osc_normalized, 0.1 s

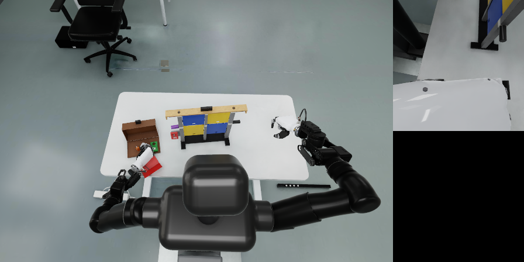R 400 -324 278, -3 50 -87, 98 18 7, 36, tips -54 109 197, -55 181 186, -64 128 153, -84 130 144, -104 131 134. L 408 360 24, 72 29 -64, 39 -92 2, 16, tips 38 130 191, 45 177 196, 56 130 159, 76 134 150, 96 137 141. Camera -93 30 1190, 47 2 -88, 3 -100 -1

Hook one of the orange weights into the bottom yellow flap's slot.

[0.000, 0.000, 0.000, 0.000, 0.000, 0.000, 0.15, 0.000, 0.000, 0.000, 0.000, 0.000, 0.000, 0.000, 0.000, 0.000, 0.000, 0.000, 0.000, 0.000, 0.000, 0.000, 0.003, 0.003, 0.007, 0.000, 0.000, 0.000, 1.00, 0.000, 0.000, 0.000, 0.000, 0.000, 0.000, 0.000, 0.000, 0.000, 0.000, 0.000, 0.000, 0.000, 0.000, 0.000]
